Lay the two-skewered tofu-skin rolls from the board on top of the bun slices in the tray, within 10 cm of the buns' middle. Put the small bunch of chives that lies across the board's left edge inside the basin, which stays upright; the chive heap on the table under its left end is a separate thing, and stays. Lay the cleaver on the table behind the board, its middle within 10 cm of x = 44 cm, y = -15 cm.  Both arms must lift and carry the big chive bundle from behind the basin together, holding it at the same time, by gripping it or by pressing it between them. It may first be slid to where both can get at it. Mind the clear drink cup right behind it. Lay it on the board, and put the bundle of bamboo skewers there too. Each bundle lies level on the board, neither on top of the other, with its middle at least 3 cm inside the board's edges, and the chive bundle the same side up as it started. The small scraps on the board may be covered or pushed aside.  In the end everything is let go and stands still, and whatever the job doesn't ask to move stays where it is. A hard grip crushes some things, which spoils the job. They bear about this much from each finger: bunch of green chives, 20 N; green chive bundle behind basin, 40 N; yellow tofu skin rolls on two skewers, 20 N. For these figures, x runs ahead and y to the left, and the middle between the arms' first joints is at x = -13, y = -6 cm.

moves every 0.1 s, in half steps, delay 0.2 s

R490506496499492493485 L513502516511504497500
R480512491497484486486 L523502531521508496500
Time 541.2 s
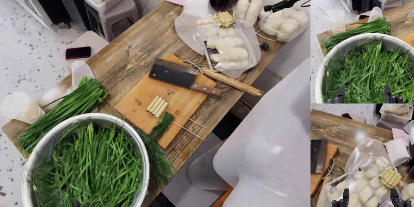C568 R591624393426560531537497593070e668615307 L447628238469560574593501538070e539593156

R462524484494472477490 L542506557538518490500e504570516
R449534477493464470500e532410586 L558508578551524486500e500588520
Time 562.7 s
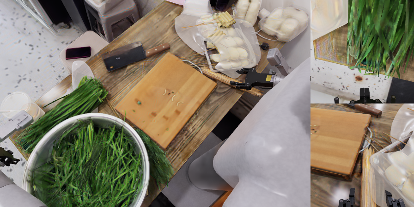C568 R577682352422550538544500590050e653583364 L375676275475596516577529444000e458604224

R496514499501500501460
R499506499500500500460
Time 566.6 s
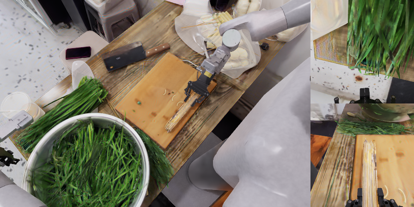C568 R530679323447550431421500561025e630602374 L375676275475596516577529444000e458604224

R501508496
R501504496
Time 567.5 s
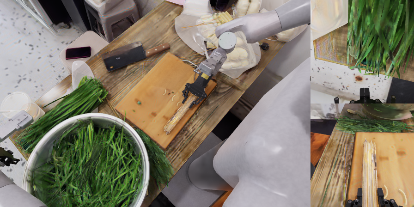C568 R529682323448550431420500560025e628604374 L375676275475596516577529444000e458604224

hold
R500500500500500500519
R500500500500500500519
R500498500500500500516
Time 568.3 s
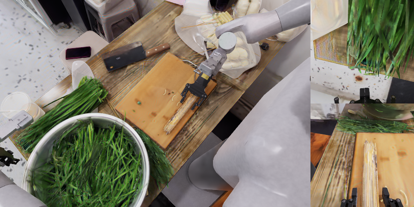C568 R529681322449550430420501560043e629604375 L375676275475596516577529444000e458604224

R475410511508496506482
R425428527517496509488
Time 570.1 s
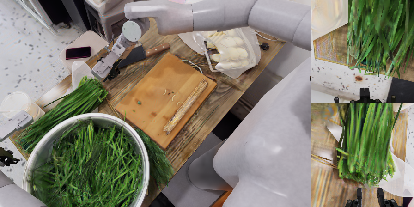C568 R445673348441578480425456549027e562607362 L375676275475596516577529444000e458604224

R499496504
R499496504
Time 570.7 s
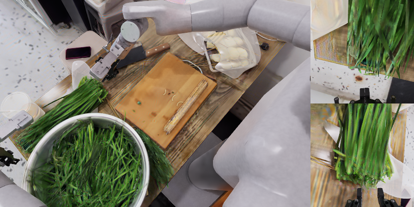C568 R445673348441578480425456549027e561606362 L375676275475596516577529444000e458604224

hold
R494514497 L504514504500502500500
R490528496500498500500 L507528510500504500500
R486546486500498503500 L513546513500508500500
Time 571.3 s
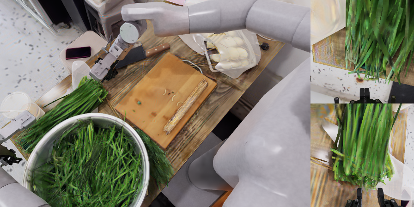C568 R443675349440578481425455548027e559607360 L376680277475595517576530443000e459605225

R493546487 L510546504
R492530486 L510530507
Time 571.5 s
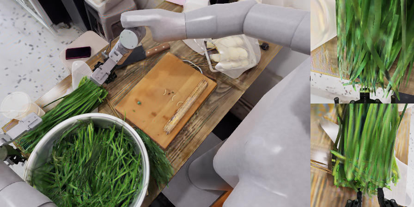C568 R441681347440577480425454547027e557609357 L377685278475595518574531440000e459607226

R490520482 L514520511
R487510479 L513510516
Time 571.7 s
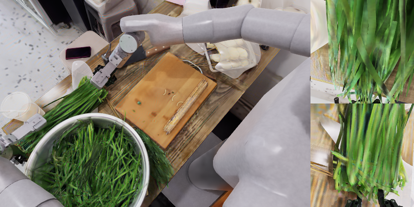C568 R441684347440577480425454548027e556610354 L378689279476595518574530440000e460609227

R489506477 L513506518
R487500473 L511502520
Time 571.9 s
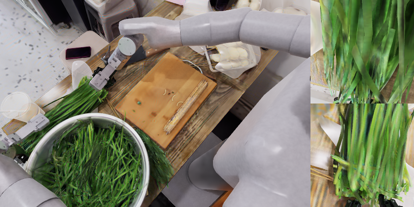C568 R439686345440578480425454548027e554610352 L379690280476595517574530440000e460609228

R487496470 L514502523
R486494466 L517500528
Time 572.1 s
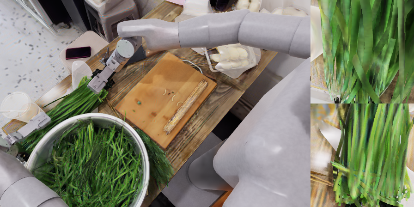C568 R438686344440578481425454548027e553610350 L380691281475595517575530441000e460610228

R485490459 L520500534
R485484459 L520496537
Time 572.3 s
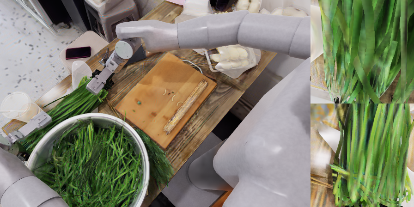C568 R438686343441578482425455548026e552610350 L380691281474595516575530441000e460610228

R483478460497494503500 L518492538503506497500
R485466459497494503500 L520480537504506496500
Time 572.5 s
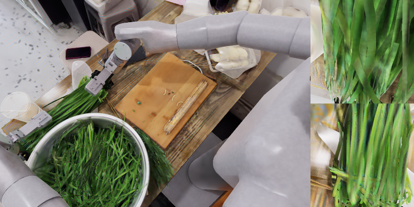C568 R438686343441579483425455549026e552610349 L380691281474595515575530441000e460610228

R486454458496494504500 L520468537506506497500
R486450458496492507500 L517462537507506499500
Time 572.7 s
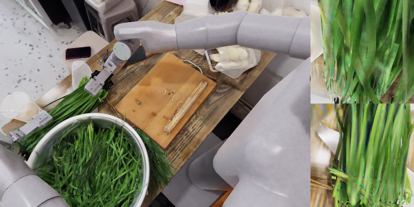C568 R438686343442580484425455549026e551610349 L380690281474596514576529441000e460610227

R486452460494494508500 L517464540507506499500
R486464460494494506500 L517476540508506497500e494484497
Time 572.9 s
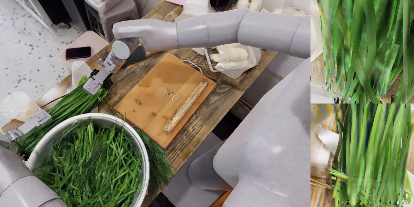C568 R438683343442580484425455548026e552609350 L380688280474596513576528441000e460609226

R485474459494494506500 L517486540508506497500e496488501
R483478458494494506500 L515492535504508499500
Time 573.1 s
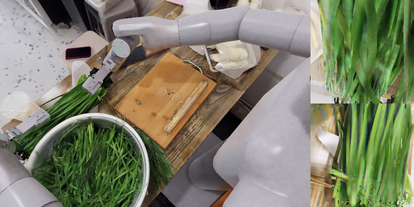C568 R438681343442580485425455548026e553608352 L381685280474596513576529441000e460608225

R485480456494494506500 L515494535506506497500
R485480456492494506500 L515494535506506497500
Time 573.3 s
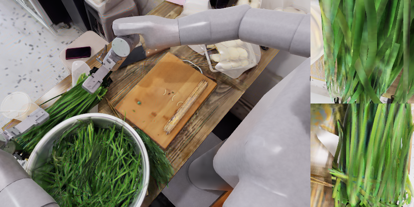C568 R438681343442580485425455548026e553608352 L381685281474596514576529442000e459607225

R486480458492494506500 L517494537506506497500
R485480459494494506500 L517494537506506497500
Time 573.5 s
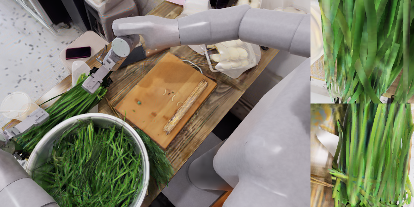C568 R438680343442580485425455548026e553608352 L380685281474596513576529441000e459607225

R486482458494492506500 L517494537506506497500
R486482458494492506500 L517494537506508497500
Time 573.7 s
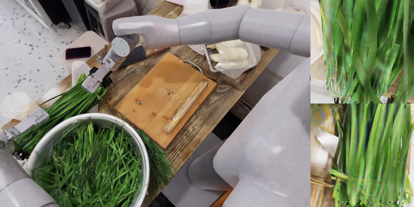C568 R438680343442580484425455549026e553608352 L380685281474596513576529441000e459607225

R487464459494494506500 L520478537507506496500
R492446460494494506500 L521460535511504494500
R494410463494492506500 L523422537517502492500
R499386465494492506500 L528398537520500489500
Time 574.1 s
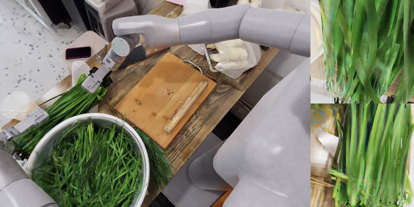C568 R438679343442580485425455549026e553607353 L381683280475596513576528442000e459606224

R507368482494494508500 L535380552521498487500
R518366496494494508500 L547378564523498486500
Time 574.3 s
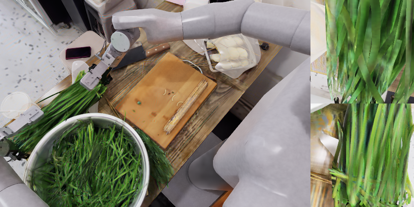C568 R439672342443580484425456549026e555605357 L382676280478596516578528444000e458604221

R548402523496494507500 L575410589518506490500
R571438537496494507500 L599448602510514493500e497482494
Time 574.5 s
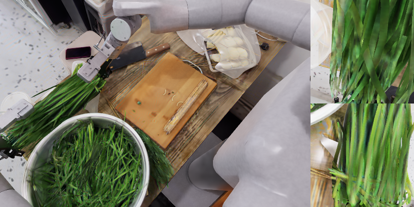C568 R443658345442580484425456549026e560600363 L385663283482596522582527450000e458600218

R588472548496496504500e595514552 L620478609506518492500e497486506
R590482545496496504500e598522544 L620484606504518493500
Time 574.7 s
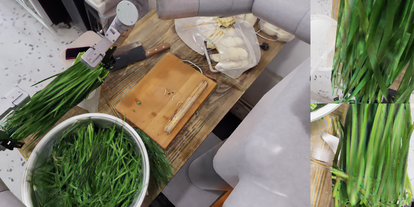C568 R448653350441579484425455549026e565598368 L390658288483596524582527450000e458599217

R592490544496496504500 L621490605504520493500
R593492548496496504500 L624492608506522492500
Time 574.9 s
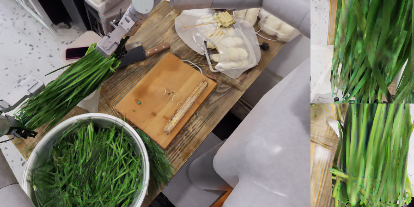C568 R457651357441579484426455549026e575599373 L400657296485596524581526448000e457598217

R596494545496498504500 L629496601504520490500
R599496540496498504500 L631498595504520490500e496492538
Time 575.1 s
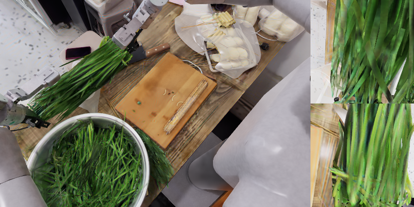C568 R467652364441579484426455549026e585600377 L409656304487596525579525445000e457598219

R605504531e609512504 L637506584503520492500e497492534
R607508523496498504500e609512496 L638508574501520493500
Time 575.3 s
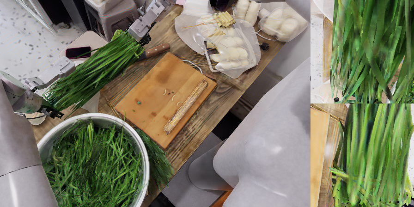C568 R481652373441579485427454550026e599600379 L422657313491596526577523441000e457598223

R609520510 L643516561503520492500
R612528502496498501500 L646524550504520490500
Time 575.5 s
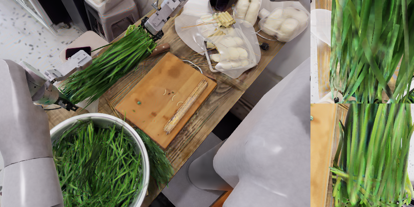C568 R489653377440579485427454550026e607600380 L430658318493596526576522439000e457598225

R609528496494498503500 L647528540501520490500e501506521
R606530493494498503500 L646530536501518490500e501502527
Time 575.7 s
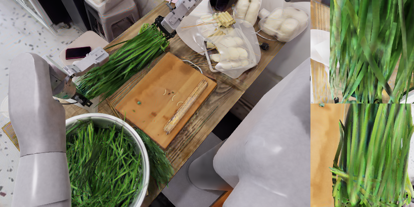C568 R501656380440579486427454551026e618600379 L441661322495596527574522436000e457600227

R581536487496496504500 L619532528501516493500
R555540482496494504500 L596538523501514493500
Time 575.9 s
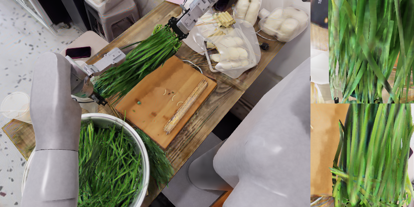C568 R513660383440579486428454552026e629597377 L452665325498596527572520433000e457601228

R530550476494494503500 L571548517501510493500
R513556476494494503500e506524492 L557554517503508494500
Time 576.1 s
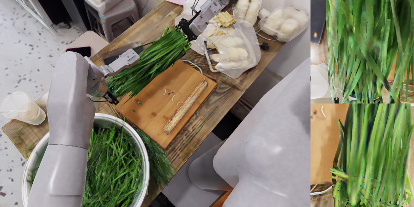C568 R521664384440579487428454552026e635595374 L461669326500596527570519431000e458602230

R500552475494494503500e496532493 L547552516501508496500e507520516
R493548470493496504500 L540548514501506496500e507516516
